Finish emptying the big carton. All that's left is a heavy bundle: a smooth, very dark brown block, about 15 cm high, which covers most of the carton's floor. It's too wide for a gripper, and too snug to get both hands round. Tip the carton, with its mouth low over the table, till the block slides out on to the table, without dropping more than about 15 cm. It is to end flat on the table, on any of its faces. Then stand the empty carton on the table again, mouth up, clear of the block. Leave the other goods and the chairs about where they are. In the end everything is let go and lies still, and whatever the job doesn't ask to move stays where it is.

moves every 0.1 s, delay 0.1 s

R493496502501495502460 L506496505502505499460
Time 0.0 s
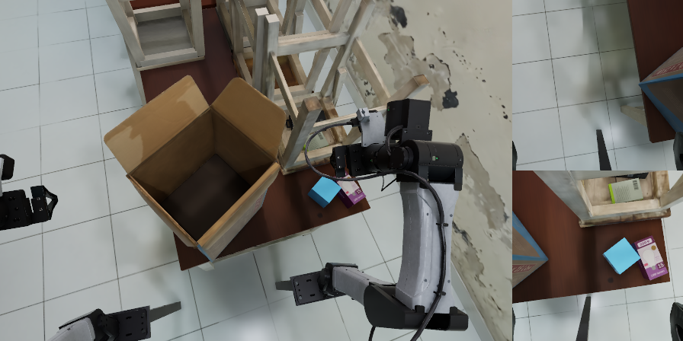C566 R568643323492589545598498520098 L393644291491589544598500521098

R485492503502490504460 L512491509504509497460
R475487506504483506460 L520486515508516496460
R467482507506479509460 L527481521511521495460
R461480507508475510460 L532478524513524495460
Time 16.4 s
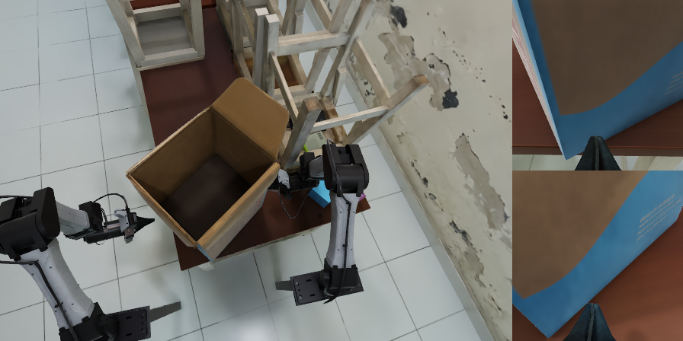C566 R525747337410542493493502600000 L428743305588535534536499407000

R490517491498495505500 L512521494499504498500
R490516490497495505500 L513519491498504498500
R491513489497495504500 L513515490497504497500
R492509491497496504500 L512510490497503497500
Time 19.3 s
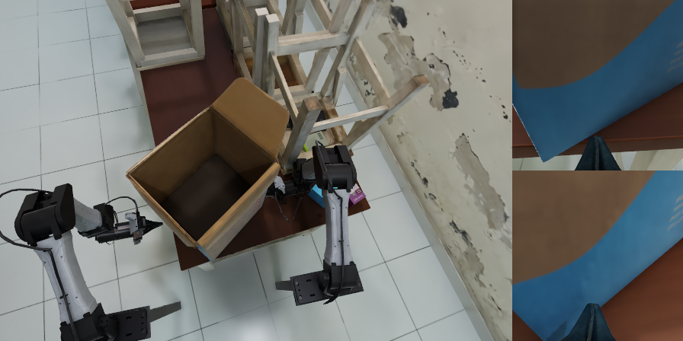C566 R522755333408537485485505599000 L434754305591533526528499404000

R485497487497495501500 L514494520504506499500
R486497481494495501500 L507490518505502497500
R500500500500500500500 L500500500500500500500
R500500500 L500500500500500500500
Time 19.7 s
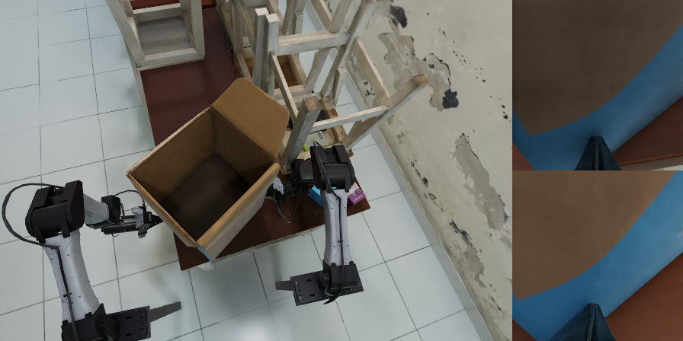C566 R521755332409537483484505599000 L437753308592533522522501403000

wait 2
R496499496500499501500 L501499503
R492497493500498501500 L502498505499500499500
R491497488498497501500 L502495508501500498500
R489497484496497502500 L502493510503500497500
R488496480493496502500 L503491513505500497500
R487496476491496502500 L503489516507501497500
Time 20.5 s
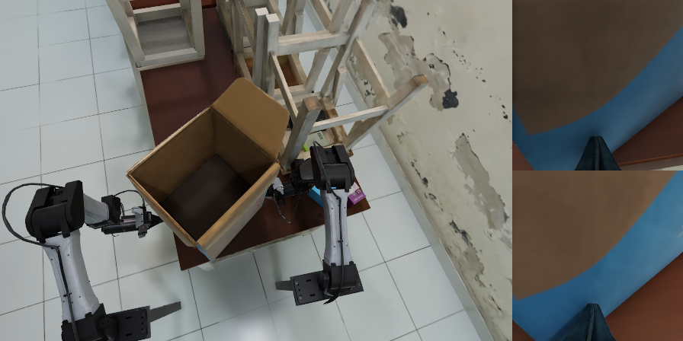C566 R521755332409537483484504599000 L437753308592533521522501403000

R486496472489496502500 L504486518509501496500
R485495468487495503500 L504484521510501495500
R484495465486495503500 L505482523512501495500
R483494462484495503500 L505480525514501495500
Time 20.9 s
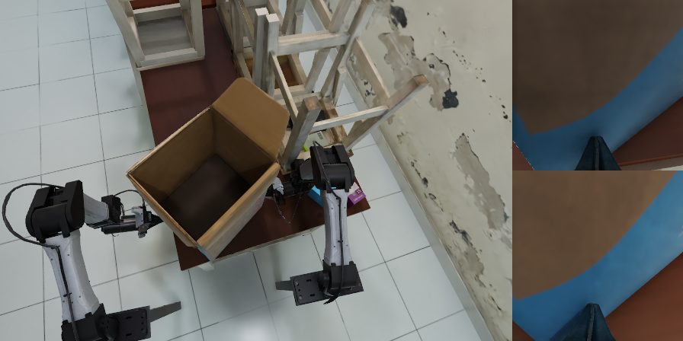C566 R520755332409537483484504599000 L437753308592533521522500403000

R483494458483495503500 L505479527515501494500
R484494456482495503500 L505478529516501494500
R485494453483495503500 L505478530515501494500
R486494452483495503500 L506479530514502494500
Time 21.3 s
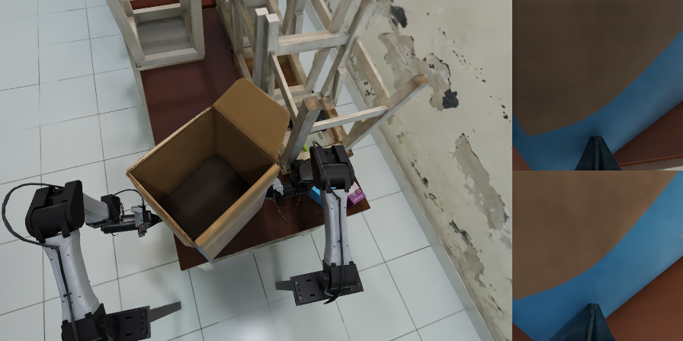C566 R520755330408536482483506598000 L436753309592531522523501403000

R488494451485496503500 L507481528512502495500
R490493451487496502500 L509482526510503495500
R492493452489496502500 L511484522508503494500
R494492457491497502500 L513486518505504494500
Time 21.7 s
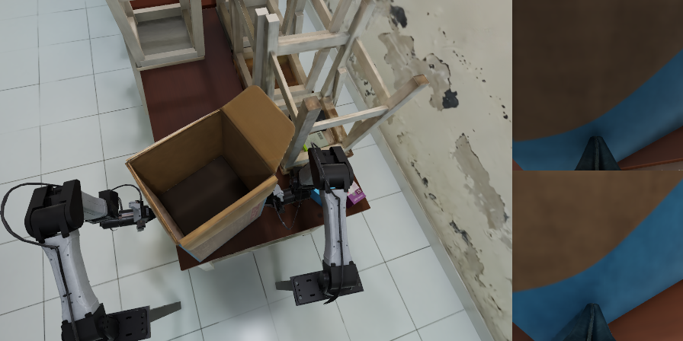C566 R520755321408532479483513598000 L435751315592530525524507403000

R495492462494497501500 L515489514503504494500
R496491466497498501500 L516491511501504495500
R497491468498498501500 L518492508500505495500
R498491471 L519493507499505496500
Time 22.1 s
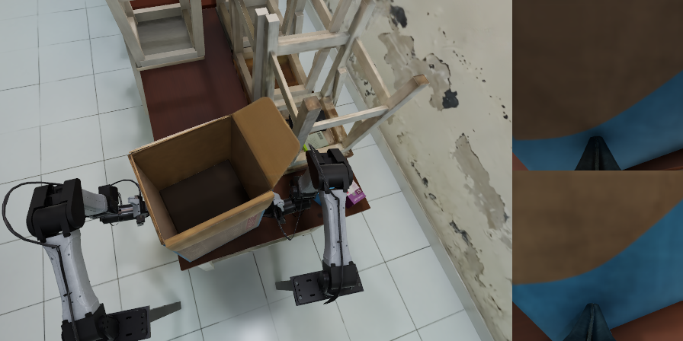C566 R519754311407530478482517597000 L434749319593528525523509403000

R498491474500498501500 L519495506498505496500
R498491476502498502500 L520496504498505496500
R498491476502498502500 L521497503497505496500
R498491477503498502500 L521498502496506497500
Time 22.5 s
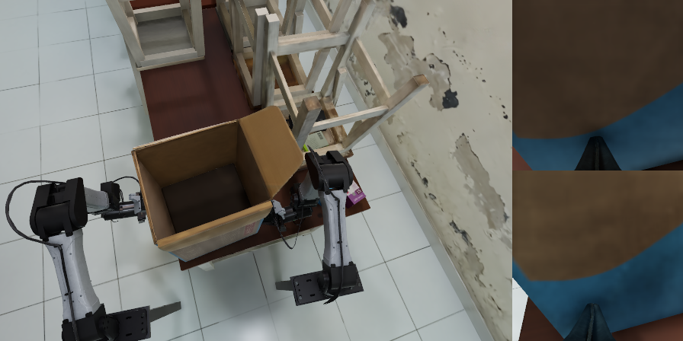C566 R520753304407529477481517597000 L436749321594526523522509403000

R497490477504498502500 L522499501495506497500
R497490478504498503500 L522499501495506497500
R497491480505498503500 L523500499496506498500
R497491482505498503500 L524501497495506498500
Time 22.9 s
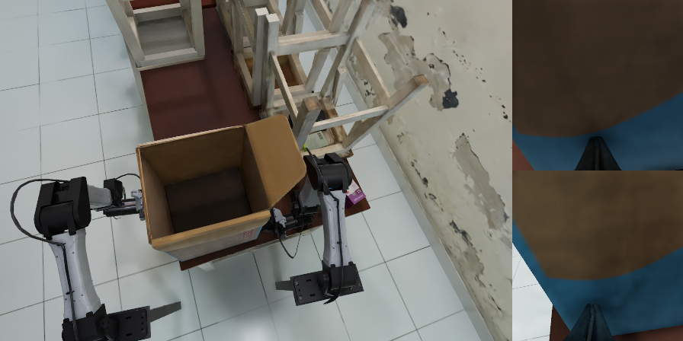C566 R520753297407528476480515597000 L437749323594525521520506402000

R496491481505497503500 L525502497495507498500
R496491481505497503500 L526503496494507498500
R495491482505497503500 L526503494494507499500
R495492484506497504500 L526504492494507499500
